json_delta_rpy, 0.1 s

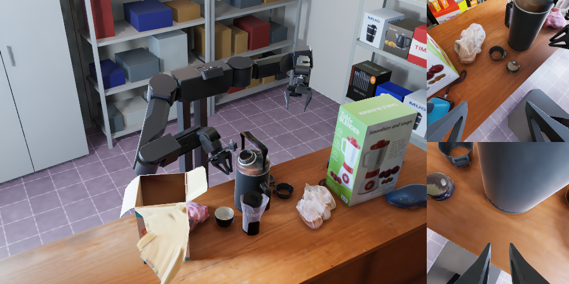R 485 -79 87, 60 23 -77, 44 -90 7, 22. L 456 272 275, 53 -51 -67, -69 -73 1, 68. Base. Camera 1729 -852 1235, -72 41 -56, 49 87 0

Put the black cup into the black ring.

{"right": {"position": {"x": 7.1, "y": -19.7, "z": 7.1}, "rotation": {"roll": 0.9, "pitch": 0.3, "yaw": -1.1}, "grip": 0.23}}
